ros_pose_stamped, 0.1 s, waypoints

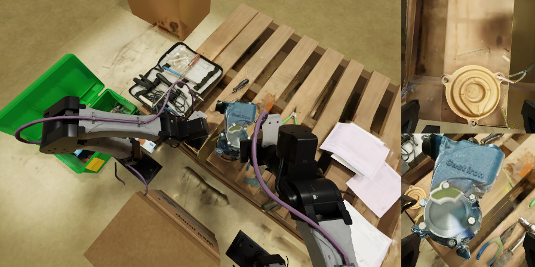R 281 -38 263, 46 48 -75, 72 -70 -1, 90. L 227 177 73, 43 3 -90, 5 -100 -1, 90. Camera 56 5 768, 26 20 -95, 61 -79 0
right_pose: {position: {x: 0.2805, y: -0.0379, z: 0.2627}, orientation: {x: -0.862, y: -0.364, z: -0.324, w: 0.140}}
right_gripper: {position: 0.0896}
left_pose: {position: {x: 0.2273, y: 0.1770, z: 0.0733}, orientation: {x: -0.975, y: -0.025, z: -0.221, w: 0.009}}
left_gripper: {position: 0.0896}

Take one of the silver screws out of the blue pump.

right_pose: {position: {x: 0.2851, y: -0.0259, z: 0.2680}, orientation: {x: -0.849, y: -0.372, z: -0.344, w: 0.149}}
left_pose: {position: {x: 0.2311, y: 0.1768, z: 0.0559}, orientation: {x: -0.971, y: -0.042, z: -0.234, w: 0.014}}
